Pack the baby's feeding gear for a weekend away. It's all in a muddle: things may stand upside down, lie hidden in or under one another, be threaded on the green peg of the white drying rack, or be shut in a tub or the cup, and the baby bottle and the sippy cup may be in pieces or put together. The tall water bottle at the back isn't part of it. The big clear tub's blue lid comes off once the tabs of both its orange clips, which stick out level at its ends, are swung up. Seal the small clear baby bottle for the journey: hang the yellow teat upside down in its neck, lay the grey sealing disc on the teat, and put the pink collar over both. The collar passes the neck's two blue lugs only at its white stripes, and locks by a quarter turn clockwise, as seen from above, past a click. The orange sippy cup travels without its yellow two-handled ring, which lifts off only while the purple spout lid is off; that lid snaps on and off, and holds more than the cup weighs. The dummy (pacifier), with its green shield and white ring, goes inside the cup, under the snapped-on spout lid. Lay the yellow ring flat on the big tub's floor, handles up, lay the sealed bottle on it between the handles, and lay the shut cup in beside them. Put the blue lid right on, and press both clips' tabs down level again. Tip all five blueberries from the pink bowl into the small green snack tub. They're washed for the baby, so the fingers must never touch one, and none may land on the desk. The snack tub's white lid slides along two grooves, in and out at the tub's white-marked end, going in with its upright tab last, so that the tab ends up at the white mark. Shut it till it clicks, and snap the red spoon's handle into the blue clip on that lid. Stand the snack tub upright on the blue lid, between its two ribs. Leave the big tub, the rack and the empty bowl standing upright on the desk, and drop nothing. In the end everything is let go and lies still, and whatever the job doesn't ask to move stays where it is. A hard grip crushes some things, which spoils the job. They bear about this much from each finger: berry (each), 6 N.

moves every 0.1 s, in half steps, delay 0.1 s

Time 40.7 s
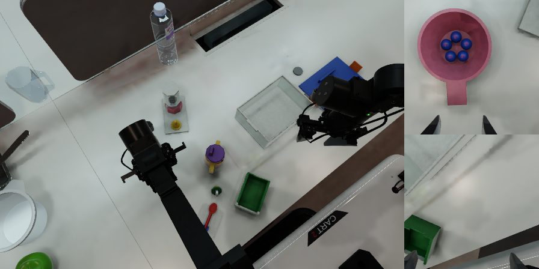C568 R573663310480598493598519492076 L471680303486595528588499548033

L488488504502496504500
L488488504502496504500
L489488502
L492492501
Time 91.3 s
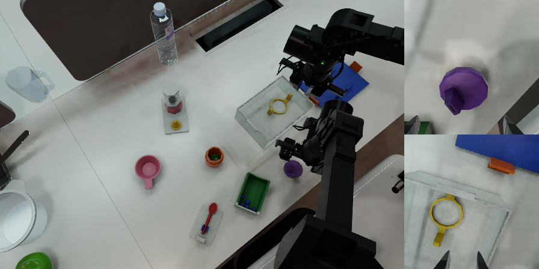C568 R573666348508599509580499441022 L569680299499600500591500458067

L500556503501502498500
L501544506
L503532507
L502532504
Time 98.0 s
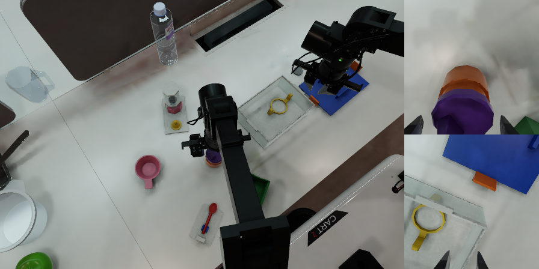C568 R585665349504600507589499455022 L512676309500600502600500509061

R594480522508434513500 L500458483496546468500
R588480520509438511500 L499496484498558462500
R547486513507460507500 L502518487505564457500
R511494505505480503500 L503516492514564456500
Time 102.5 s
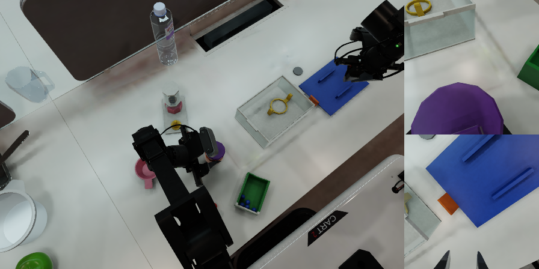C568 R604661354492599511599509494022 L515678310581554523525504403052

L556426527519542553490
L552438527519542553490
L546458528520540555490
L545472529519540557490
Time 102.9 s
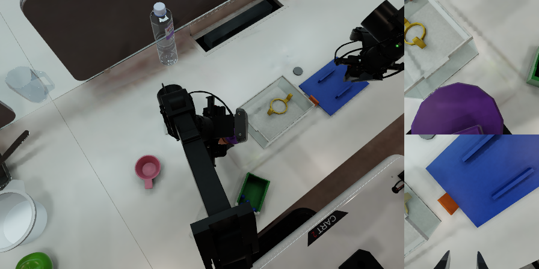C568 R604661354492599511599509494022 L525664317564575513495522402052

L547486533519540560490
L548496536518538561490
L546512539517536563490
L543516543520536563490
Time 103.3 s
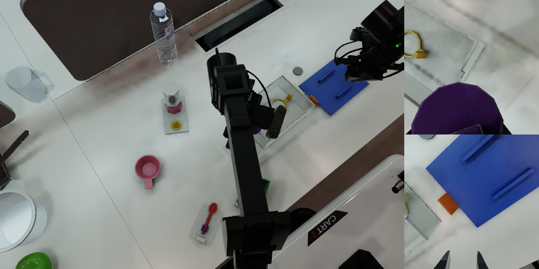C568 R604661354492599511599509494022 L535661323535593510461525411052

L543526547520538563490
L545532551520538565490
L547544555519536567490
L549550556519536567490
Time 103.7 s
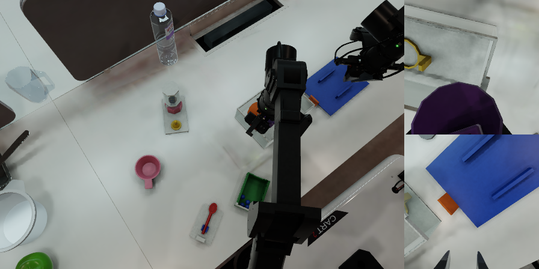C568 R604661354492599511599509494022 L546666330501599517432513428052

L524532539513522544490
L499510522508508520490
L484492513505500506490
L485492511505498506490
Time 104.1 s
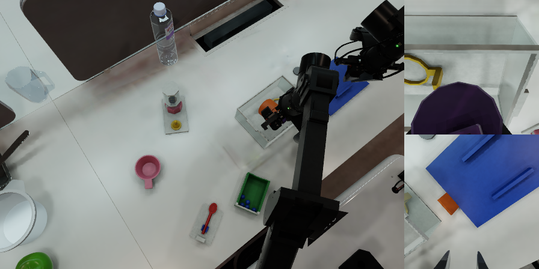C568 R604661354492599511599509494022 L553672335483596523421501438052

L491496509504500505490
L495496507
L497498505
L499500504
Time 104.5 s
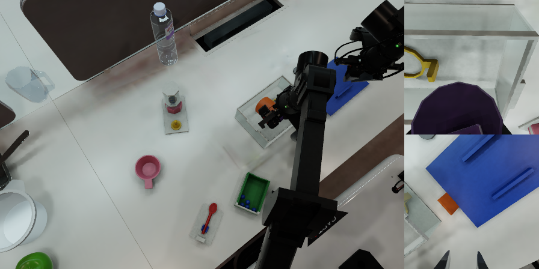C568 R604661354492599511599509494022 L551671336481595524422500438052

hold
hold
hold
hold
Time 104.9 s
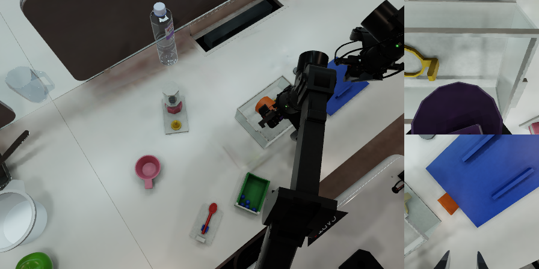C568 R604661354492599511599509494022 L551671336481595524422500438052

L499526502
L499554504501502498490
L499564504
L500554510505500496490
L502536511506500495490
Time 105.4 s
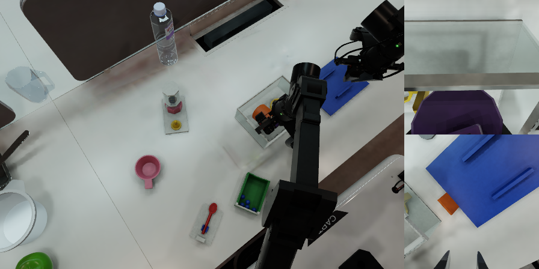C568 R604661354492599511599509494022 L551683336480595523421498439052

L501526508503500495490
L501510506
hold
hold
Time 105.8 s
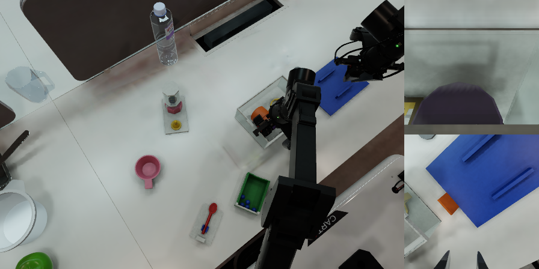C568 R604661354492599511599509494022 L551687337481595525421500439052

hold
L501500498501500498514
L500500500501500498506
hold
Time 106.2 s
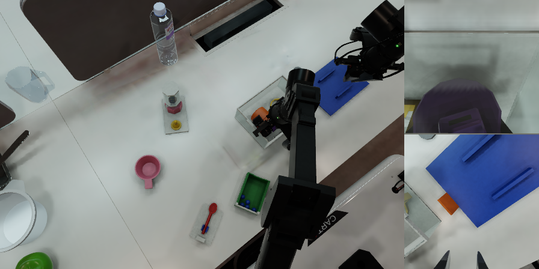C568 R604661354492599511599509494022 L551688337481595525421500439057

hold
hold
hold
hold
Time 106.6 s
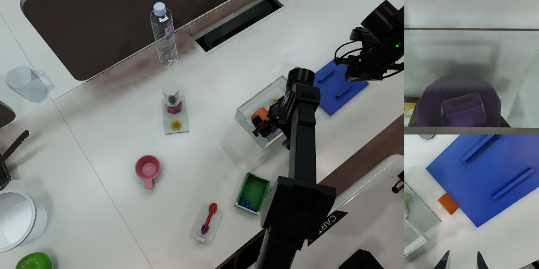C568 R604661354492599511599509494022 L551688337482595525421501439058

L503462492500498500500
L505422486501496498500
L485402490509474487500
L461406492514454476500
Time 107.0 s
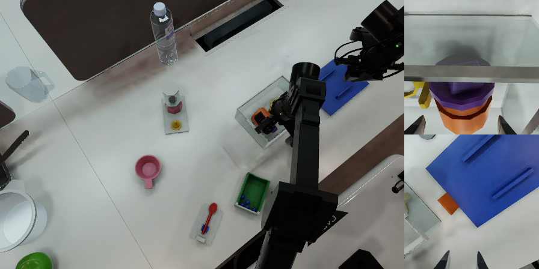C568 R604661354492599511599509494022 L551678336483595527422504437058

L444422500519438469500
L435426506521432466500
L438436508523432464500
L443444509524434463500
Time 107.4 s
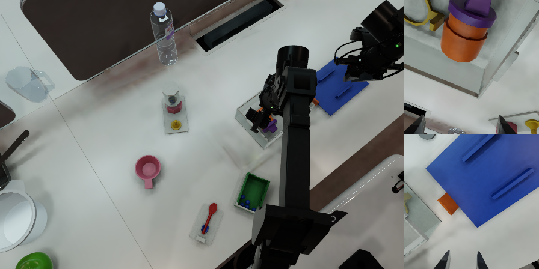C568 R604661354492599511599509494022 L540662337489593534452525416058

L443456511525436461500
L442464513526436460500
L442474516527436455500
L440480519528436456500
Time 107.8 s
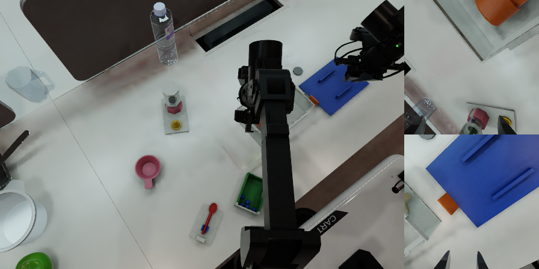C568 R604661354492599511599509494022 L528653338494590544497544410058

L439486521529438455500
L439490521529440455500
L441492522531440453500
L438494522531440453500
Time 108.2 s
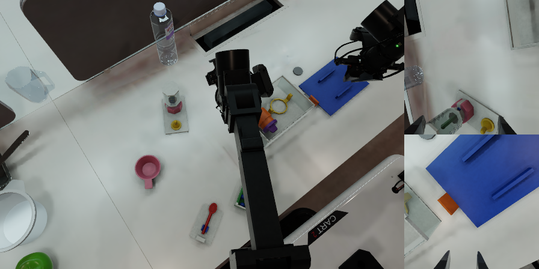C568 R604661354492599511599509494022 L516652340497583556543552426058

L437498524532442451500
L435500523533442453500
L432504523534444451504
L431504522536446449500
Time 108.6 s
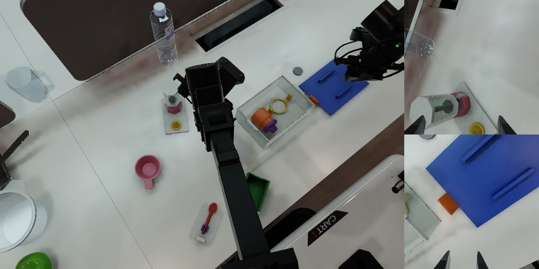C568 R604661354492599511599509494022 L503653342496573568579544458058

L430512524537448448500
L430516524537450448500
L427522524540452447500
L427528524541452446500
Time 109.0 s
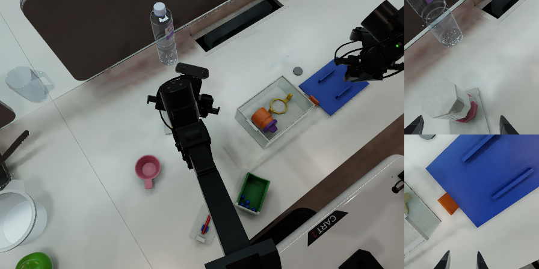C568 R604661354492599511599509494022 L490657344491560580598521495061

L453518518527470465500
L484502513514488483500
L500492510508498496500
L503498507
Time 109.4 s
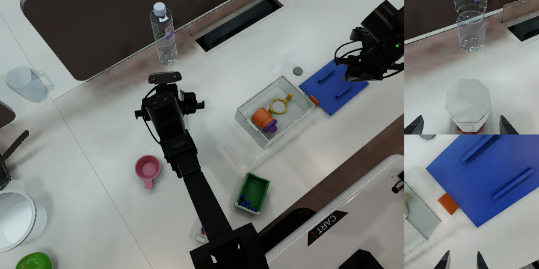C568 R604661354492599511599509494022 L481660346487551585599501514061

L501500506
L501500506
L499500504
L500502503
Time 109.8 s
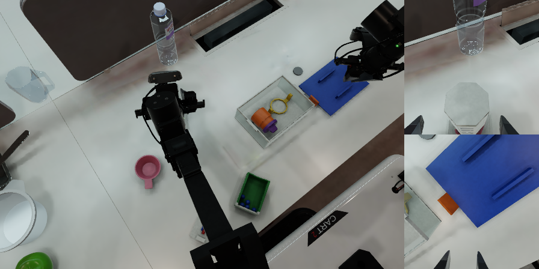C568 R604661354492599511599509494022 L482660346487550586599501514061

hold
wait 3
L499520516
L498540530498502499500
L500544532
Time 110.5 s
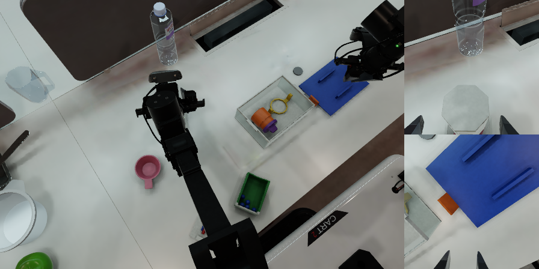C568 R604661354492599511599509494022 L482662348488550586599501514061

L498530528
L496516524
L496516519
L498510510
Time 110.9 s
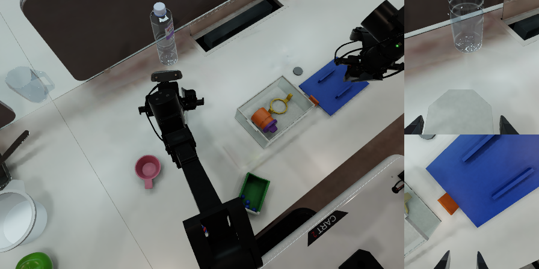C568 R604661354492599511599509494022 L481670353489551585599500513061

L498500506
L498494503
L499494502
hold
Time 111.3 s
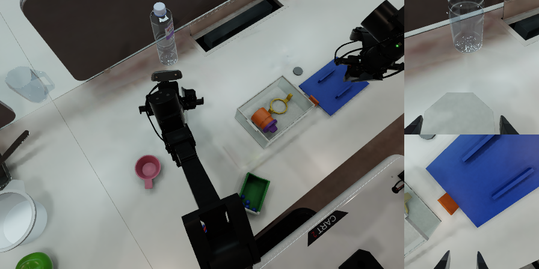C568 R604661354492599511599509494022 L481671354489551585599500513061

hold
L498498499502500501471
L498498499502500501471
L498498499500500500482
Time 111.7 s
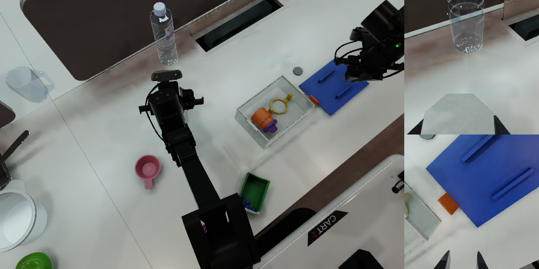C568 R604661354492599511599509494022 L481670354489550586599500513048

L498500499500500500487
L498500499500500500487
L500500500500500500487
R463488479499484519510 L500490500
R425476457497468539510 L500482500
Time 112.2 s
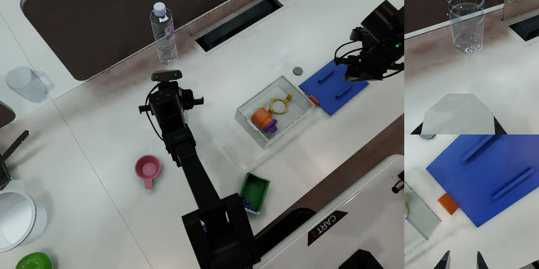C568 R604660353490599511599510495024 L481670354489550586599500513046

R401468445496458554516 L501476498
R400468444496456554511 L500468500
R401466445496454554515 L499460502
R400464447498454555510 L498458503
